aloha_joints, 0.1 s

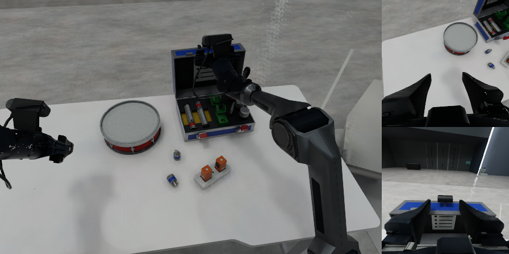R joints 19 129 -101 38 -21 -36, 640 -137 239, 99 11 -10, 11 -99 0, 62. L joints 5 67 -47 -18 41 30, 300 293 205, 57 -13 -82, -22 -98 0, 69. Camera -107 13 723, 65 -8 -76, -10 -99 2
[0.091, 1.176, -0.823, -0.320, 0.716, 0.528, 0.70, 0.326, 2.244, -1.770, 0.662, -0.363, -0.630, 0.63]

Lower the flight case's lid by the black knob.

[0.091, 1.176, -0.823, -0.320, 0.716, 0.528, 0.70, 0.311, 2.349, -1.979, 0.905, -0.261, -0.892, 0.58]
